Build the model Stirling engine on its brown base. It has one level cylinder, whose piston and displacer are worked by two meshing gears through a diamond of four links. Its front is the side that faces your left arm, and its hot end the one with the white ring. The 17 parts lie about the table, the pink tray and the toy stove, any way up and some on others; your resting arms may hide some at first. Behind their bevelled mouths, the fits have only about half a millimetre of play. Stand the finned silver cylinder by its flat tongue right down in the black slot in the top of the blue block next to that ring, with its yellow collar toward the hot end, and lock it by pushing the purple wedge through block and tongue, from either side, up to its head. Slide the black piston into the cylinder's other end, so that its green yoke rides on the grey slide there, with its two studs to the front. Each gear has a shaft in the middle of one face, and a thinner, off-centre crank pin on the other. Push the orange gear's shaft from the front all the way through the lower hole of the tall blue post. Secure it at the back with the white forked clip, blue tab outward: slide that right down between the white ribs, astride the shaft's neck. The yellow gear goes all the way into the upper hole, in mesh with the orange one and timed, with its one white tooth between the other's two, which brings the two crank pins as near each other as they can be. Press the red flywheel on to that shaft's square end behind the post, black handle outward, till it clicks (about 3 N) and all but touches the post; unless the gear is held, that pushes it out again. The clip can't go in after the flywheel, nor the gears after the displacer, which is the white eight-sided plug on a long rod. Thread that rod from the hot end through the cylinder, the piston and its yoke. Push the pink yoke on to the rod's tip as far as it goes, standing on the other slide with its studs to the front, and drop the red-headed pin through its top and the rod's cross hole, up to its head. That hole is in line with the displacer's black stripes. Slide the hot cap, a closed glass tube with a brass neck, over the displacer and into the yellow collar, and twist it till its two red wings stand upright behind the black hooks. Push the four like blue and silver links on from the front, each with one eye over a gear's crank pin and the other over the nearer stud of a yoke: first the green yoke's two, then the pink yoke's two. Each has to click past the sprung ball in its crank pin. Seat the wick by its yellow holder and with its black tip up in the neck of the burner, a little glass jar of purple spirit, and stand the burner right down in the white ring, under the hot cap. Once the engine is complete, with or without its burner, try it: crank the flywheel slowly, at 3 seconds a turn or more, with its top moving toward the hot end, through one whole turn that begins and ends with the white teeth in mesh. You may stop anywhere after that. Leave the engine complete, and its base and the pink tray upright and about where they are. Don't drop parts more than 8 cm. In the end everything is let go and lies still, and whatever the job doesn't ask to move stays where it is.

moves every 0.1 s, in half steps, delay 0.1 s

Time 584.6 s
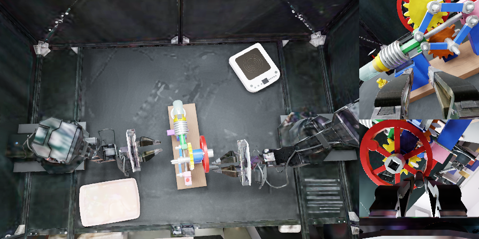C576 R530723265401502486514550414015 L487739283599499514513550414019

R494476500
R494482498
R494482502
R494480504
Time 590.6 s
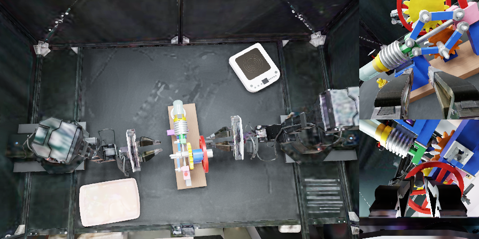C576 R527730286401501486513549414015 L487739283599499514513550414019

R499514486
R499512488
R499510486
R499512484
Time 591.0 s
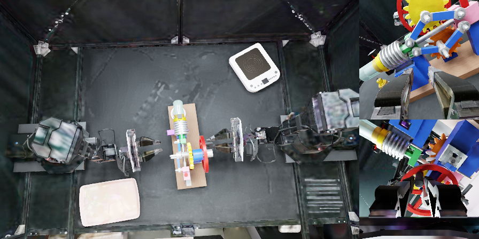C576 R527732285401501486513549414015 L487739283599499514513550414019

R497512482
R499514482
R499514480
R499510484
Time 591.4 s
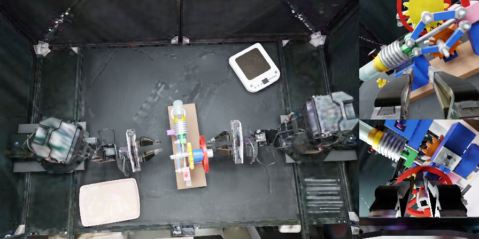C576 R527734283401500486512549414015 L487739283599499514513550414019

R499508484
R499508482
R500510476
R500510476
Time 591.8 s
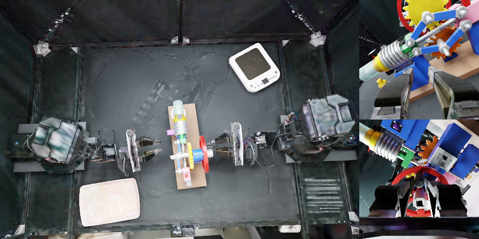C576 R528735281401500486512549414015 L487739283599499514513550414019

R500510474
R501508480
R501506478
R502506476
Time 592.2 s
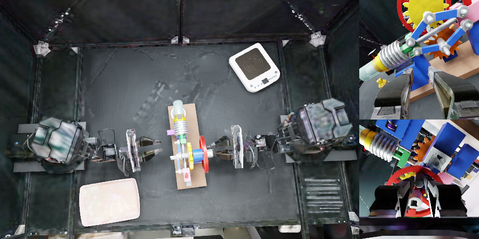C576 R528736279401500487512549414015 L487739283599499514513550414019

R502506472
R502506470
R502504470
R502504474
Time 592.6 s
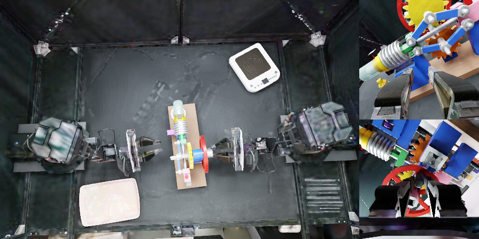C576 R528736277401500488511549414015 L487739283599499514513550414019

R502502472
R502500470
R502498466
R502496466
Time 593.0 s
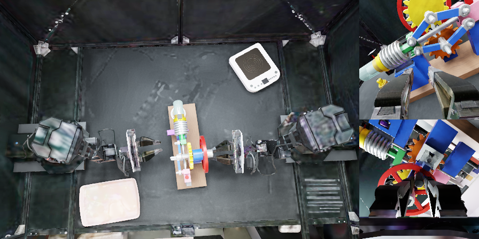C576 R528736275401501488511549414015 L487739283599499514513550414019

R502494466
R500496472
R500496474
R499496480
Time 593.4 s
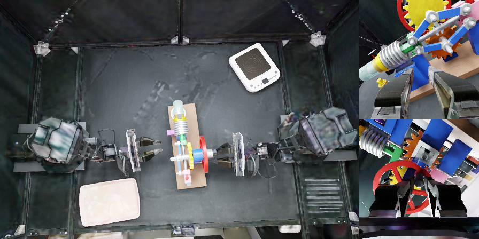C576 R529736273401501488511549414015 L487739283599499514513550414019

R501496480
R501498480
R501498480
R499498484
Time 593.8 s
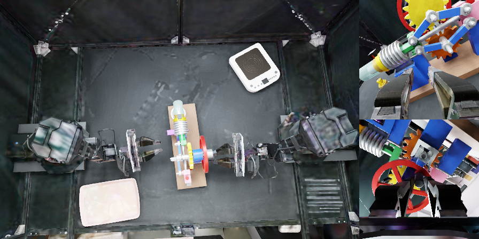C576 R529736273401501488511549414015 L487739283599499514513550414019

R501498488
R499500492
R500502494
R500500494
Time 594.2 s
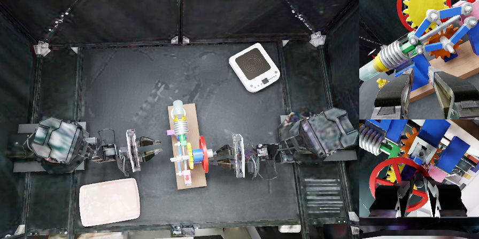C576 R529736272401500487512549414015 L487739283599499514513550414019

R500500496
R500502494
R500500496500498500514
R500500496500500500514
R500502498500500500511
R498498506
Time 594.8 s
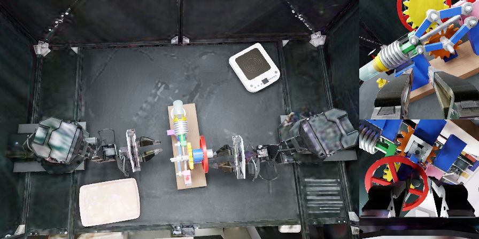C576 R529736270401501485514549414026 L487739283599499514513550414019

R497500510
R497500508
R497498508
R519498509
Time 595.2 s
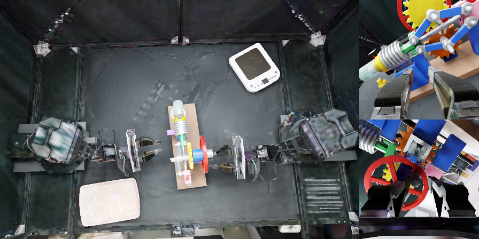C576 R529736270401501485513549414027 L487739283599499514513550414019

R535500510
R546502509
R534502502
R530504502
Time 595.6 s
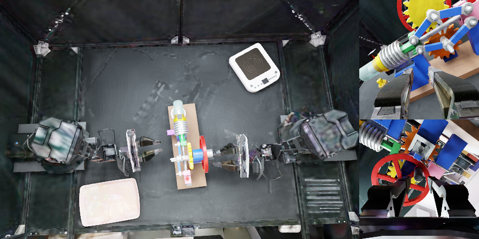C576 R533735271401499486512550414027 L487739283599499514513550414019

R530506504
R530506506
R528506504
R528506504
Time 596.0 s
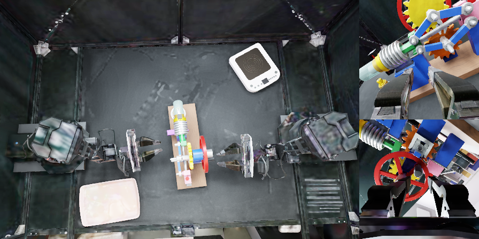C576 R536735272401499486511550414027 L487739283599499514513550414019

R528508504
R528506504
R522506503
R516506503
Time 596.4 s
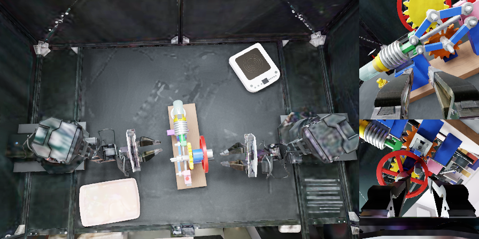C576 R539735272401499486511550414027 L487739283599499514513550414019

R512508503
R510508501
R510508503
R510508503
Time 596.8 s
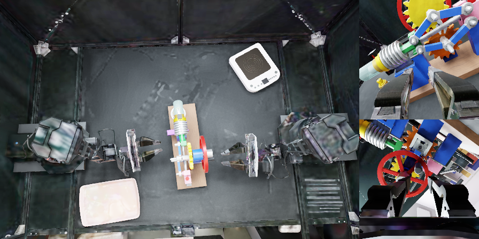C576 R540735272401499486511550414027 L487739283599499514513550414019

R508504503
R504502500
hold
hold
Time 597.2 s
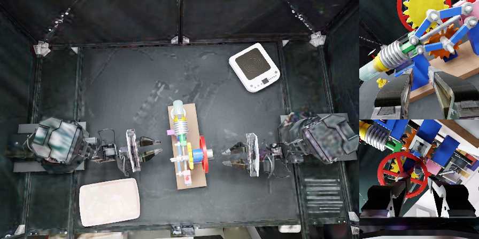C576 R541736272401500486512550414027 L487739283599499514513550414019

hold
hold
hold
hold
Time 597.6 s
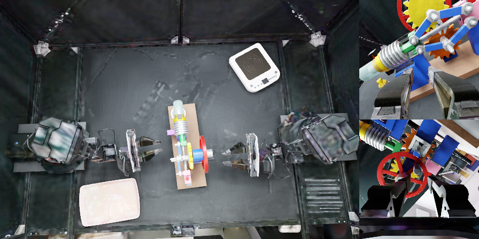C576 R541736272401500486513550414027 L487739283599499514513550414019

hold
hold
hold
hold
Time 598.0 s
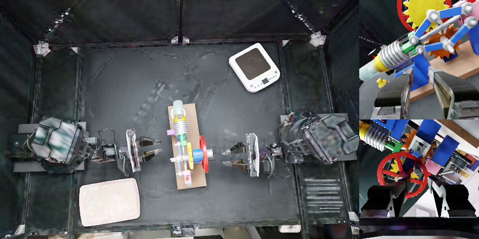C576 R541736272401500486512549414027 L487739283599499514513550414019

hold
hold
hold
hold
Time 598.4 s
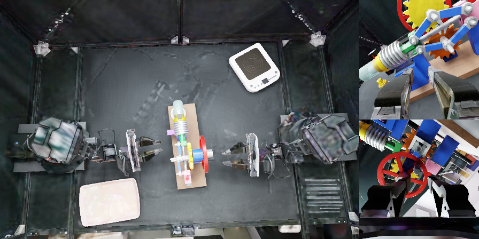C576 R541736272401500486512549414027 L487739283599499514513550414019

done
